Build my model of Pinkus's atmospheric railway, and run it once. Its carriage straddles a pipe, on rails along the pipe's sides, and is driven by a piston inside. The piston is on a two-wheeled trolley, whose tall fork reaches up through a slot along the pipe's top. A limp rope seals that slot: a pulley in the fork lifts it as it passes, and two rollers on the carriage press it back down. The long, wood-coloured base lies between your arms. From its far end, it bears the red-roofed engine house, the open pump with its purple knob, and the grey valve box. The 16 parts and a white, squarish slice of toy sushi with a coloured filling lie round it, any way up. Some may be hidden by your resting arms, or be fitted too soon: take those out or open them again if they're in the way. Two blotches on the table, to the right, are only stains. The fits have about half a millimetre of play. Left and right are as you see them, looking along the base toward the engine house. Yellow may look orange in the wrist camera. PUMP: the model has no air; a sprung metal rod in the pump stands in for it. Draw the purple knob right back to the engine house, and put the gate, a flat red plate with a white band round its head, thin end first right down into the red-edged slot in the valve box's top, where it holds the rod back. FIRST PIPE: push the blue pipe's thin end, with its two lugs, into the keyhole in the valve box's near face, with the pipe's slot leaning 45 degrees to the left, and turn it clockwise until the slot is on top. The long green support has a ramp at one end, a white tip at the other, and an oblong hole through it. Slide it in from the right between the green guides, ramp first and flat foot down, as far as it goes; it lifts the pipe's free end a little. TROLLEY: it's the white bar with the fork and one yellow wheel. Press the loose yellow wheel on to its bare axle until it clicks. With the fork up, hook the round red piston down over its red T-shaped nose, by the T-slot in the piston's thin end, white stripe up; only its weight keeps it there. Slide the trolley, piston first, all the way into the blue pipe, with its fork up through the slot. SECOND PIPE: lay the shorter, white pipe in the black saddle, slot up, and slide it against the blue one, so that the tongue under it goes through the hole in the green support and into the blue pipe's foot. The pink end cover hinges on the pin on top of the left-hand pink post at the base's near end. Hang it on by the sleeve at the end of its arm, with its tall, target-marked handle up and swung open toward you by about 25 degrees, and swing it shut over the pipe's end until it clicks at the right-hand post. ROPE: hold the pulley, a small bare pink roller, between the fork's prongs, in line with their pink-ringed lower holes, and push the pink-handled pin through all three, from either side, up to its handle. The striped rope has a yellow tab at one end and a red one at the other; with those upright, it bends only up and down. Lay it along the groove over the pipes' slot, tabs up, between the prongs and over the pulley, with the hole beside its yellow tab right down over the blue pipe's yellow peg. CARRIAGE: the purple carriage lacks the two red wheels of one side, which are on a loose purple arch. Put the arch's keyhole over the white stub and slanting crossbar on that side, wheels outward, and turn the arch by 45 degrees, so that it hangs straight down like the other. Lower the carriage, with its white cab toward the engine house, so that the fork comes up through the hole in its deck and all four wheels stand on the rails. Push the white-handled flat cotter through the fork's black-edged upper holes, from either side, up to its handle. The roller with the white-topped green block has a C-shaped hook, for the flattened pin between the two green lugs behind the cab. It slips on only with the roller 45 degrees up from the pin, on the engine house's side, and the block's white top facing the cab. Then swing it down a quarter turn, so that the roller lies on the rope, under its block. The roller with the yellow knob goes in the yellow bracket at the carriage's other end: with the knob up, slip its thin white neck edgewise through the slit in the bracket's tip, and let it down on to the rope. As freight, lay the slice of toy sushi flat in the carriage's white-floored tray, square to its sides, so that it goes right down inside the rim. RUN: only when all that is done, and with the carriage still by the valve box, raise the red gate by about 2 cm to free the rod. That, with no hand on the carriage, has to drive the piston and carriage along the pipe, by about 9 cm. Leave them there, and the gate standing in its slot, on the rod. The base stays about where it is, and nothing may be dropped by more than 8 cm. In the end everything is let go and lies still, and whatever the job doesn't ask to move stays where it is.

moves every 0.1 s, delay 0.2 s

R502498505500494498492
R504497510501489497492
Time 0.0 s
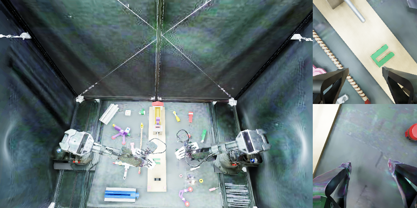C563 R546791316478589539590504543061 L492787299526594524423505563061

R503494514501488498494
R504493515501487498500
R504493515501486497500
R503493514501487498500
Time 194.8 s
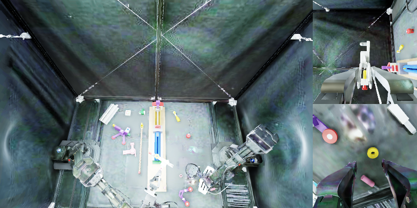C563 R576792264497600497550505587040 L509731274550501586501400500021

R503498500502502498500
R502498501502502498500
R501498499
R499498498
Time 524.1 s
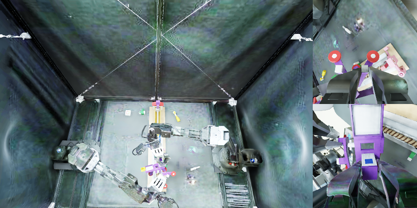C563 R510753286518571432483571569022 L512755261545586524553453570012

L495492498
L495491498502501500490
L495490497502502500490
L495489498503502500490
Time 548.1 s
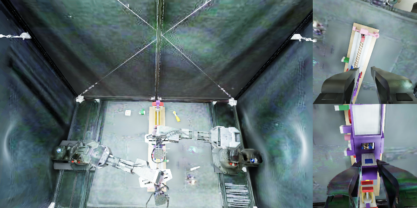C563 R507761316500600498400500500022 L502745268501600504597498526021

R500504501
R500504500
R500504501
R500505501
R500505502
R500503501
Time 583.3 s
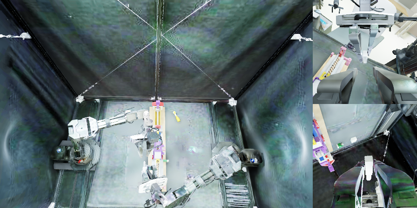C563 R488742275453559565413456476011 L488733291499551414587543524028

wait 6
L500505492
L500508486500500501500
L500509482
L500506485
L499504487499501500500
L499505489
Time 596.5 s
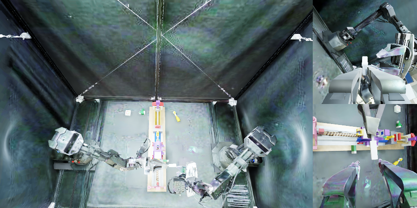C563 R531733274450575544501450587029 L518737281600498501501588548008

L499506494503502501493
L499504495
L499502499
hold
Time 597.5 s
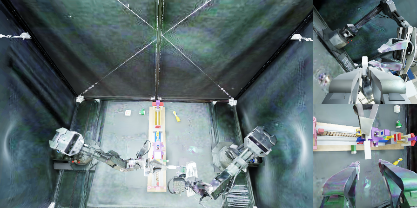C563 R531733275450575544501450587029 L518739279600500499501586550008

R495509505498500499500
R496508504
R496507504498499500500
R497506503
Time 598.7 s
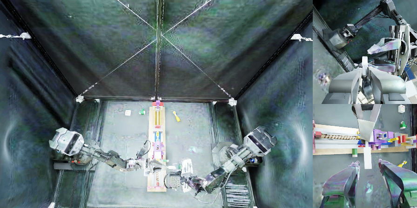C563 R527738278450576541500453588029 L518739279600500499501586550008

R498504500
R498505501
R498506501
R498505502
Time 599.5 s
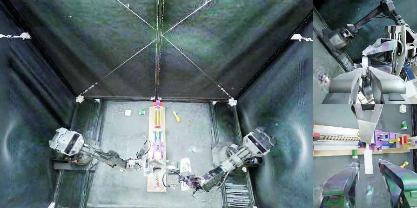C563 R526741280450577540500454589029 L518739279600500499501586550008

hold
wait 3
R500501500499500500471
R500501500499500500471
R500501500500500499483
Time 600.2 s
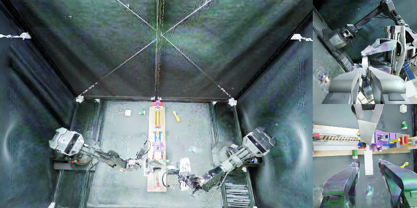C563 R525741280450577540500454589023 L518739279600500499501586550008

R501499500500500500490
R500499500500500500491
R501500500500500500490
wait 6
L500500500500500499520
L501500500500500499520
L501501501500500500515
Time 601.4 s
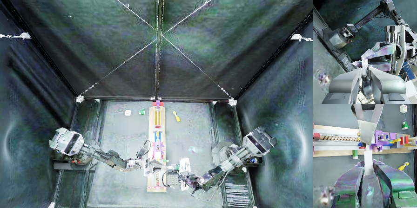C563 R525741280450577540500454589011 L518739279600500499501586550010

L500503500
L500503500
hold
L500502500
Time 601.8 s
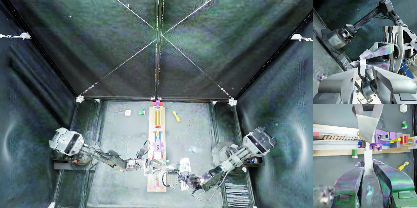C563 R526742280450577540500454589011 L518738279600499499502586550026

L500502500
hold
L492502500
L485501500
L487498500
L486496499
L486496500
L486496499
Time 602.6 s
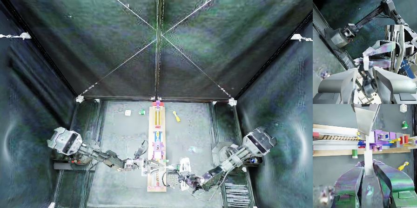C563 R526742280450577540500454589011 L514740279600500499500587550026

L488496500
L489497499
L489497499
L489497499
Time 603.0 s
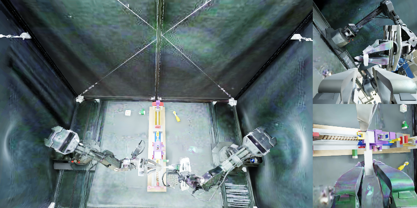C563 R526742280450577540500454589011 L510740279600500499501587550026

L490497500
L493497500
L496498499
L498497499
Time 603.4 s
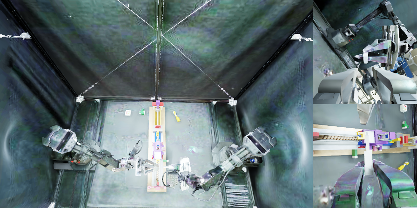C563 R526742280450577540500454589011 L507739279600500499501587550026

L498497499
L498497499
L499498500
hold
hold
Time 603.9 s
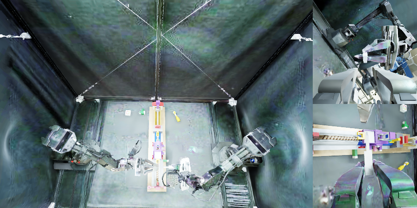C563 R526742280450577540500454589011 L507739279600500499501587550026

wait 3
R500504504497499498491
R500509508495498496491
R500511513494498495491
R502514514494499494491
R503513511495499495491
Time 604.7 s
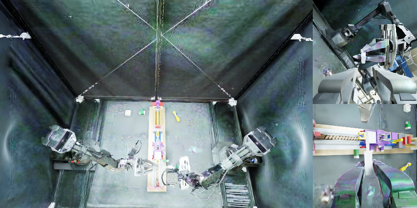C563 R525742281451579536498458591011 L507739279600499499501586550026

R503514510495499496491
R503515511494499496491
R503516512494499496491
R502516514494499496491
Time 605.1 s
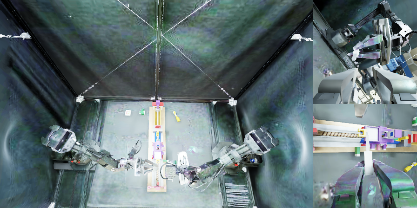C563 R525746285454584530495464593011 L507739279600499499501586550026

R503516513493498496491
R503512508495499497491
R503513508495500497491
R502513509495499498491
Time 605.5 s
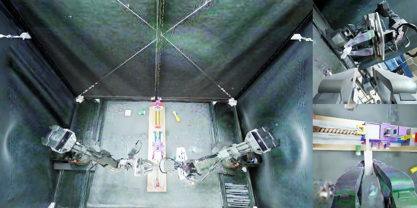C563 R526750289457587523493471596011 L507739279600499499501586550026

R502516512494500498491
R502516513493501498491
R503516512493500498491
R503515511493500498491
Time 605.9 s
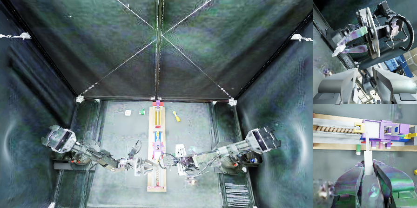C563 R526753293458589518493477597011 L507739279600499499501586550026

R503515511494501499491
R503516511494501499491
R503516512494501500491
R503515512494502500491
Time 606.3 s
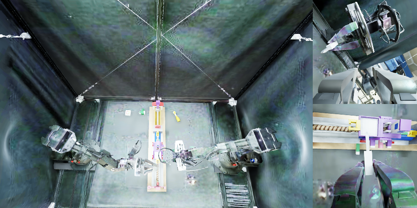C563 R526757297458590511493484599011 L507739279600499499501586550026

R502515511494502500491
R502514509494501500491
R503514509495501500491
R502514508495502500491
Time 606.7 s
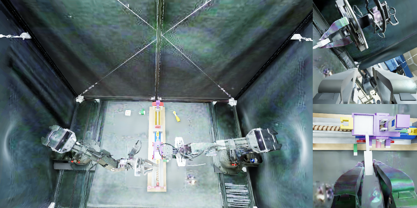C563 R526761301457590506495491599011 L507739279600499499501586550026

R502514507496502500491
R503514507497502500491
R503513506497501500491
R502513505497501499491
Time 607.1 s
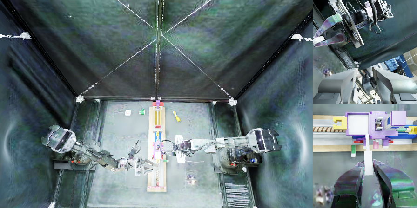C563 R526763304455589503497495600011 L507739279600499499501586550026

R502511505497501499491
R503512504
R503511504498501499491
R503512504
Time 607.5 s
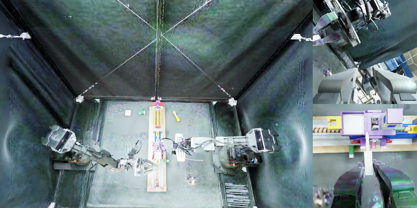C563 R526765306454589502498497600011 L507739279600499499501586550026

R502511504498501499491
R503512503
R503511504498501499491
R503510503498501499491
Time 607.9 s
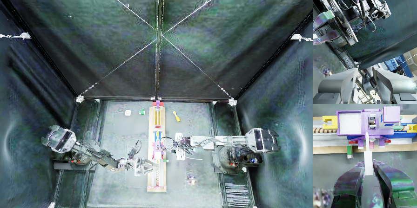C563 R526766308454589501499498600011 L507739279600499499501586550026

R503511504498501499491
R503511504497501499491
R503511504497501499491
R503511504
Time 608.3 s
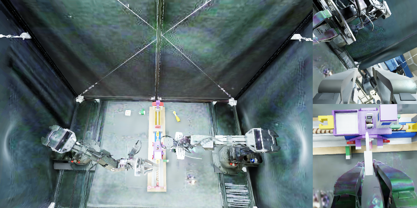C563 R526767309453588500500500600011 L507739279600499499501586550026

R503510502
R503509500
R503508499
R503508499
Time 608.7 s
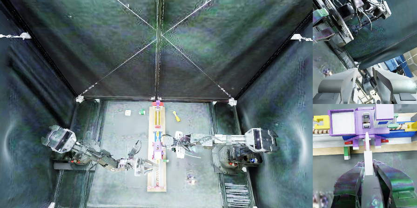C563 R526768310452588499501501600011 L507739279600499499501586550026

R503507499
R503507499
R503505500
R501503500
R501502501
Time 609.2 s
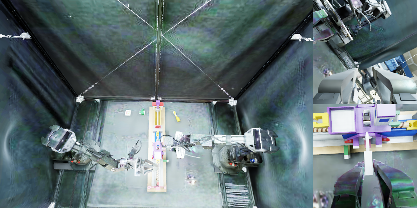C563 R526770310453588499501502600011 L507739279600499499501586550026

hold
hold
hold
hold
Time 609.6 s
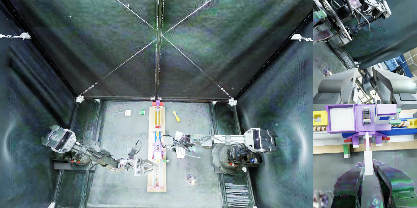C563 R527771310454589498501502600011 L507739279600499499501586550026

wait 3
R498501500
R496501500
R494501500499501500491
R493499500
R491497500
R490496501
R491496501
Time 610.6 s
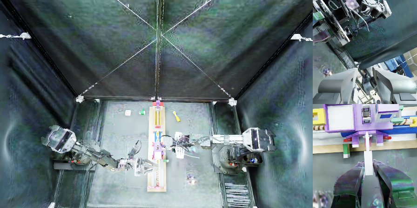C563 R527772310455589498501503600011 L507739279600499499501586550026

R492496500
R494496500
R495496500
R496496501
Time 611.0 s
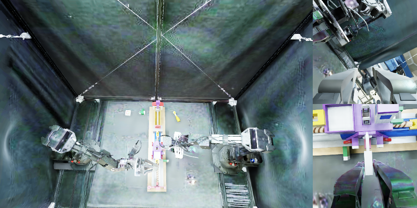C563 R525772310455589498501503600011 L507739279600499499501586550026

R495496500
R496496500
R498498500
R499498500
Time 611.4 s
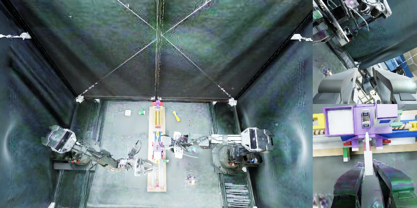C563 R524772310454589498502503600011 L507739279600499499501586550026

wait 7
R498497500499499498491
R497496500499500495491
R497498500499500496491
hold
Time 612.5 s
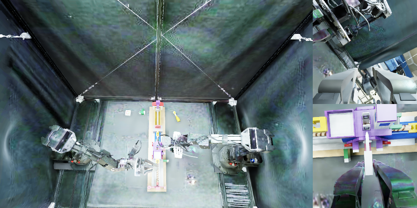C563 R524771310455589497502504600011 L507739279600499499501586550026

hold
hold
hold
hold
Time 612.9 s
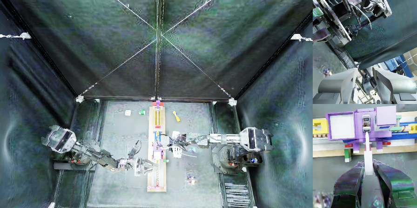C563 R523770310457590497502504600011 L507739279600499499501586550026

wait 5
R498501501
R497501500
R496500501
R496500501
R496500500
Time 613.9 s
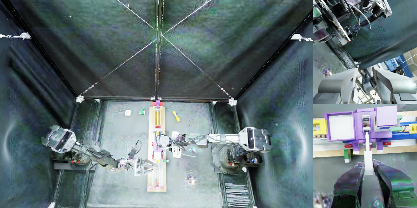C563 R523771310458591497502504600011 L507739279600499499501586550026

R496500500
R496499500
R496499500
R497500500
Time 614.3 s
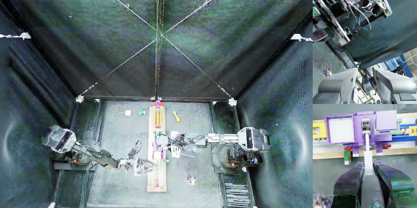C563 R521771310458591497502504600011 L507739279600499499501586550026

hold
hold
hold
hold
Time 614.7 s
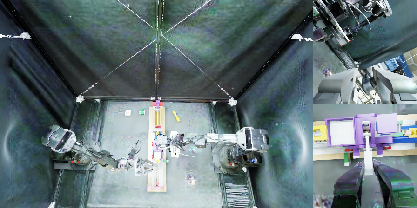C563 R521771310458591497502504600011 L507739279600499499501586550026

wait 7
R498499499500500500506
R495499499
R494500500
R493500499500499499500
R493500500
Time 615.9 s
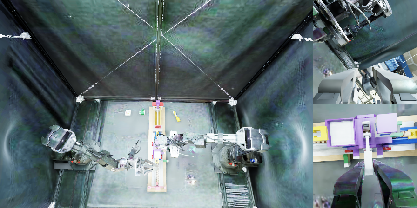C563 R519771311458590497502504600011 L507739279600499499501586550026

R494500499
R496499499
R496500499500500499500
R495500499
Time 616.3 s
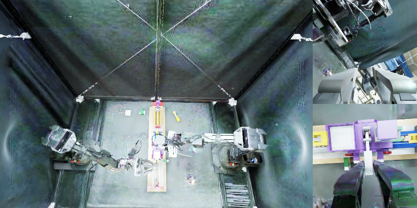C563 R517771311458591497502504600011 L507739279600499499501586550026

R496500499
R496499499
R496499499
R496499499500499499500
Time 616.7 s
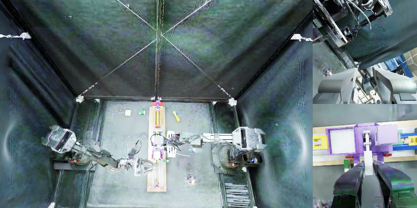C563 R516771311459591497502504600011 L507739279600499499501586550026

R496499499
R495499499
R495500499
R498500499
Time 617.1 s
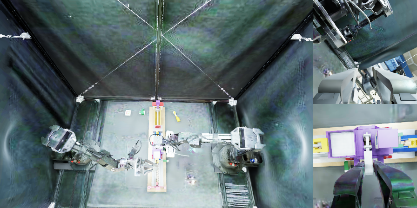C563 R514771311460591497502504600011 L507739279600499499501586550026

hold
R502499499500500501500
R504500499500500502500
R505499499
R505499499
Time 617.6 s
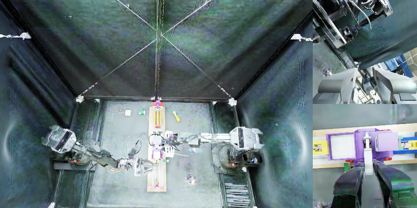C563 R513771311459591497502504600011 L507739279600499499501586550026

R504499499
R504499500
R504499500
R505499499
R503500499
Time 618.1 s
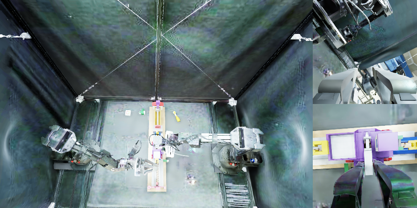C563 R514771311458591497502504600011 L507739279600499499501586550026

hold
hold
hold
hold
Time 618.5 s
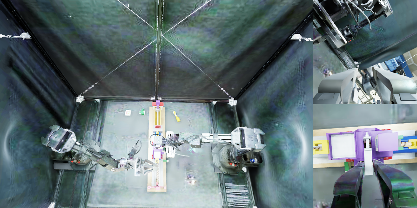C563 R514771311458591497502504600011 L507739279600499499501586550026

R501500500500500500520
R500500500500500500520
R500500500500500500513
hold
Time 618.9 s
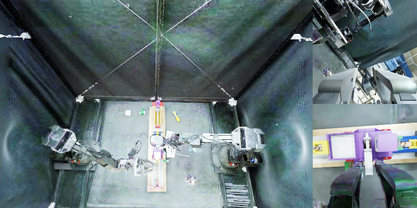C563 R515771310458591497502504600022 L507739279600499499501586550026

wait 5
R503496500
R506491501
R505491500
R506488501
R507486501
